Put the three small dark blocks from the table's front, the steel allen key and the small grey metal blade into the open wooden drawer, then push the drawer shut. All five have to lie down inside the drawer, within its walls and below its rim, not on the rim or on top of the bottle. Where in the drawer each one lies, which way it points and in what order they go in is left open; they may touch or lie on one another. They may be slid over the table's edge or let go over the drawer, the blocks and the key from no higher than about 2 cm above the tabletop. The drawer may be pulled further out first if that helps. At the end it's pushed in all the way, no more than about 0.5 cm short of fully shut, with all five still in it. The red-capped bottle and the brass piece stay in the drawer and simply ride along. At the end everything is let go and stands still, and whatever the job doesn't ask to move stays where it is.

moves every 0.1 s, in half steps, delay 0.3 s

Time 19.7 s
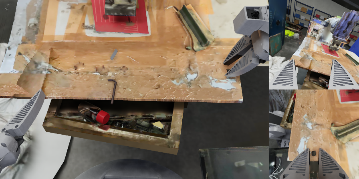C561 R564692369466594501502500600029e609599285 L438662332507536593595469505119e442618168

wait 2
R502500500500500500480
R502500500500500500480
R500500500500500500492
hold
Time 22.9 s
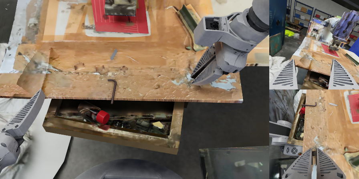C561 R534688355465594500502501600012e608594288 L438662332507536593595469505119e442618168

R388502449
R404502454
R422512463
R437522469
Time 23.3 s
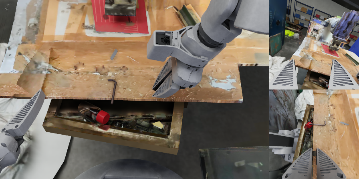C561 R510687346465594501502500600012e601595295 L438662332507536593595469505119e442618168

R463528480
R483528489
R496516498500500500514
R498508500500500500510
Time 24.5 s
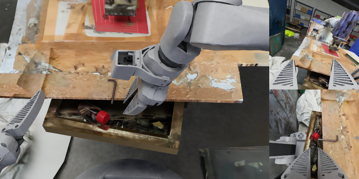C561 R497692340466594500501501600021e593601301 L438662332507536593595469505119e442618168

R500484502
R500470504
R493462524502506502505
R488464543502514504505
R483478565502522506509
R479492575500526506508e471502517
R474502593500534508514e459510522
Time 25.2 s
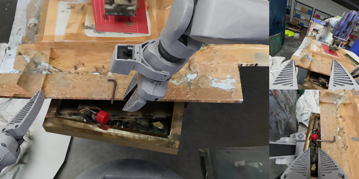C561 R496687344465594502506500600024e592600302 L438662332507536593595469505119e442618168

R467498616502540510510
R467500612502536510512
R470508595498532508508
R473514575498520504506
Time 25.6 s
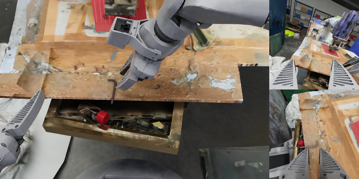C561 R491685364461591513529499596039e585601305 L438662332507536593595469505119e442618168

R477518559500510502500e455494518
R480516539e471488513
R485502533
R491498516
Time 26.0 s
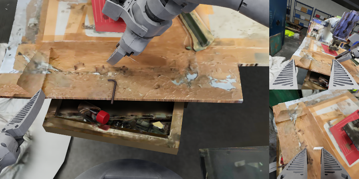C561 R488688378461590518543500590046e576604308 L438662332507536593595469505119e442618168

R496498508
R498498502
hold
hold
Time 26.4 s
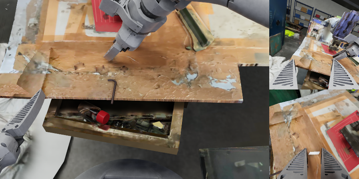C561 R485690383461590519543500590046e572604310 L438662332507536593595469505119e442618168

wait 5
R500504500e498502500
R500514500e498506498
R500520500e498508498
R500514496e498508498
R500506498
hold
hold
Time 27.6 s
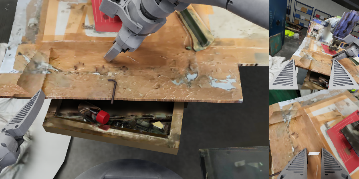C561 R485692383461590519543500590046e572604310 L438662332507536593595469505119e442618168

hold
R500502500500500500483
R500502500500500500483
R500502502500500500491
hold
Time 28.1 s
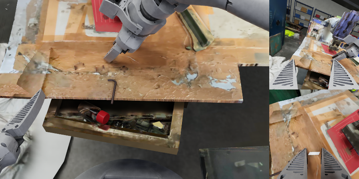C561 R485692383461590519543500590043e572604310 L438662332507536593595469505119e442618168

hold
hold
R500494500
R500486500
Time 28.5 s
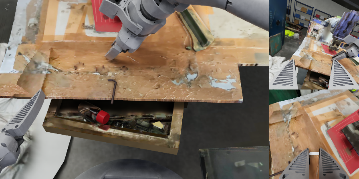C561 R485692383460590519543500590032e572604310 L438662332507536593595469505119e442618168

R500474500
R498464500
R498474500
R500486500
R498492500
R498494500
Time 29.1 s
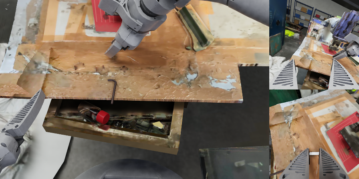C561 R485689383461590519543500590032e572603310 L438662332507536593595469505119e442618168

R498494500
R498494500
R498494500
hold
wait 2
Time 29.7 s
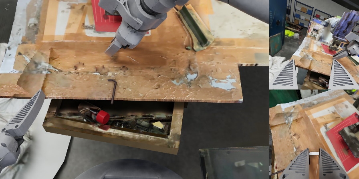C561 R485687383461590519543500590032e573602310 L438662332507536593595469505119e442618168

hold
R505500484500504500500
R513500467500506500500
R527508435498510500500
R536510412498514500500
R547516388498518498500e578530450
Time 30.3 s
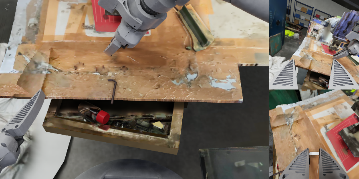C561 R486686381460590520545500589032e576603309 L438662332507536593595469505119e442618168

R554520373498522496500e586522442
R551512390500520498500
R546510402500518498500
R535508424502514500500
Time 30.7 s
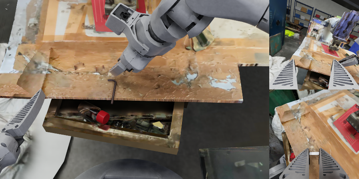C561 R492686360463590524555501583032e587608301 L438662332507536593595469505119e442618168

R527512439502512500500
R516522457498508500500e529498473
R509530474e515498485
R504514496502502500511
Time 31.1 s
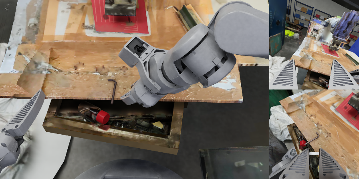C561 R499686345466590529563499577032e598610293 L438662332507536593595469505119e442618168

R502506498502502500511
R502506496500502500507
R502508496
R502508496
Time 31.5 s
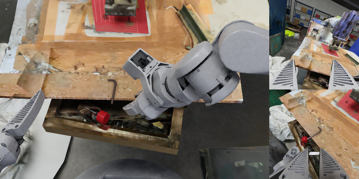C561 R500689342466590529565500576038e601610290 L438662332507536593595469505119e442618168

R502506496
R502504498
hold
hold
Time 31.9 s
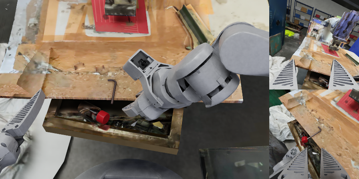C561 R500690341466590529565500576041e601611290 L438662332507536593595469505119e442618168

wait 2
R498486502500502500500
R498470502500506500500
R492470508500514500500
R489480515502520500500
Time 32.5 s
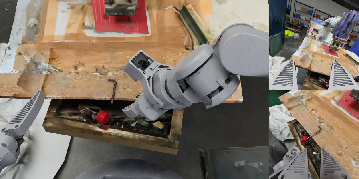C561 R500690341467590529566500575041e601610290 L438662332507536593595469505119e442618168

R485492517500532500495e485484521
R481494517500542502495e484444539
R475484533504554502491
R470470551508564502494
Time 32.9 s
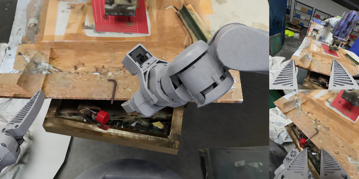C561 R500687342471590532574500567040e599608293 L438662332507536593595469505119e442618168

R471462563510570500492e376308600
R475466565510574498495e350340587
R471480573512564497495e353400563
R461494570512546497500e372458540
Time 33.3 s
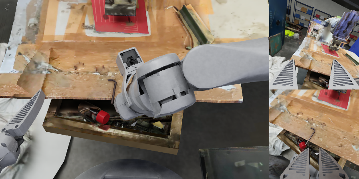C561 R495689343485592537595503532027e588589305 L438662332507536593595469505119e442618168

R460506544506520500500
R467512525
R478508509e472490503
R486502499e482484503
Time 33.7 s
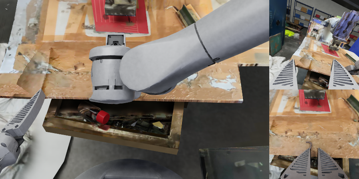C561 R491688354500590544600500501022e569575314 L438662332507536593595469505119e442618168

R496494504
R496496504
R496498502
R496498500
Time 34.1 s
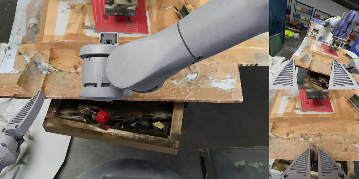C561 R488690355500590544600500500022e564574315 L438662332507536593595469505119e442618168

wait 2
R498504500e496502500
R500514502e494510502
R502520502e494512502
R502514500e496510502
R500506500
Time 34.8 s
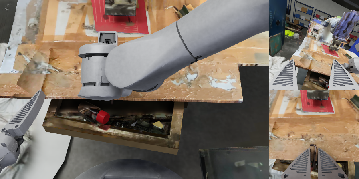C561 R488690356500590544600501500022e564574315 L438662332507536593595469505119e442618168

hold
hold
hold
R500502500500500500479
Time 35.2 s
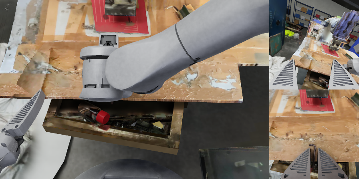C561 R488692356500590544600501499022e563575315 L438662332507536593595469505119e442618168

R500502500500500498479
R500500500500500498495
hold
hold
hold
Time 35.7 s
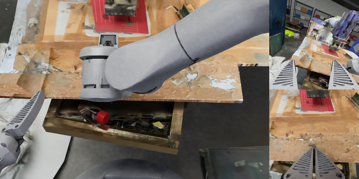C561 R488692356500590544600500499004e563575315 L438662332507536593595469505119e442618168

R500494498
R500486498
R498474498
R496464502e498460496
R498474504e496466498
R498486506
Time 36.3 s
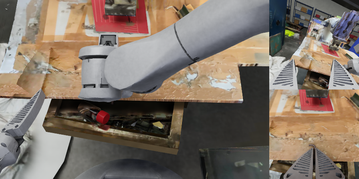C561 R489691356501590544600499500004e563574315 L438662332507536593595469505119e442618168

hold
hold
hold
hold
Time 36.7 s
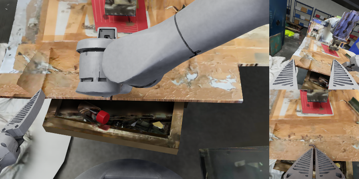C561 R488687356500590544600500500004e563570315 L438662332507536593595469505119e442618168

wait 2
R504500496502492500497
R508500492502482500497
R515498485504464496497
R523496481508452494497
R529494473510442494497e535422472
R531492469510436494497e537414466
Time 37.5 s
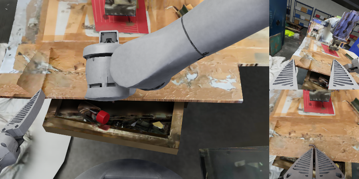C561 R489688354497589545600499509004e565567314 L438662332507536593595469505119e442618168

R529486471510432492497
R531488469510432492497
R529490473508442494497
R525492477508452496497
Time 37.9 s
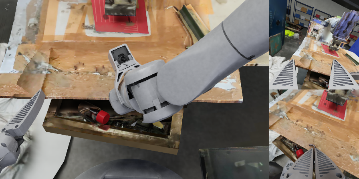C561 R496688347479587545584492554004e573553308 L438662332507536593595469505119e442618168

R519506483508462496497
R515522485506468496497
R506546492502480498497
R500564496500492500497e513566523
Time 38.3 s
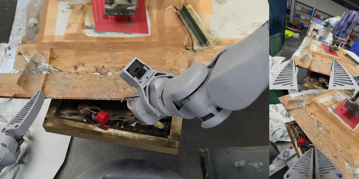C561 R501688343468586540561486578003e579546304 L438662332507536593595469505119e442618168

R498576494e515584527
R498580494
R494562494
R494542496
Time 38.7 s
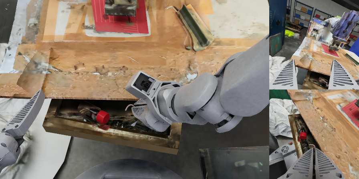C561 R503699341465586538551483585003e580553306 L438662332507536593595469505119e442618168

R496520498500500500514e510530502
R498508500500500500512e512518499
R496500500500500502510
R494500502
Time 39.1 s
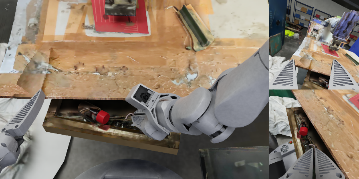C561 R503708341465586537551484585004e580563309 L438662332507536593595469505119e442618168

R494500500
R494500500
R496498500
R496498502
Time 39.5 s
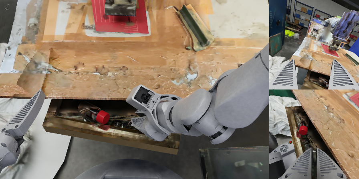C561 R503708341465586537551484585013e582564308 L438662332507536593595469505119e442618168

R496498502
hold
hold
hold
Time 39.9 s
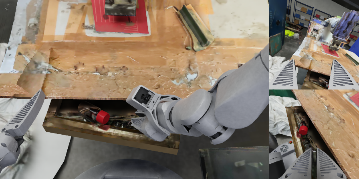C561 R503708341465586537551484585013e582565308 L438662332507536593595469505119e442618168

hold
R501498482500506504500
R500498466500512508500
R507500434501522514495
R512502411501530520495e567576473
R512512403499532524500e574604463
R516524407497534524500
R515548435497532520495
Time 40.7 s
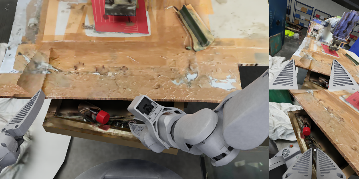C561 R501706331461581545562487577006e588573306 L438662332507536593595469505119e442618168

R514568459495526516495
R513562479496516508500e538592444
R510544492498510504500e540568444
R516530493498506500500
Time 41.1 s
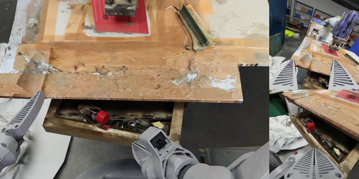C561 R503711321459575552576497564000e597590300 L438662332507536593595469505119e442618168

R510516494
R502504498
hold
hold
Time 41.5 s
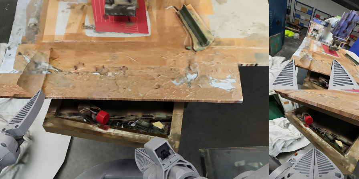C561 R504718319460574554581500559000e602602292 L438662332507536593595469505119e442618168

R502500508
R505500518
R507500528
R507500532e521500477
R510500536e525500473
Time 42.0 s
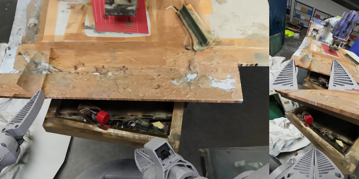C561 R504718320459574554580501560000e603602292 L438662332507536593595469505119e442618168

R516504537
R516504541
R514500541
R511498532
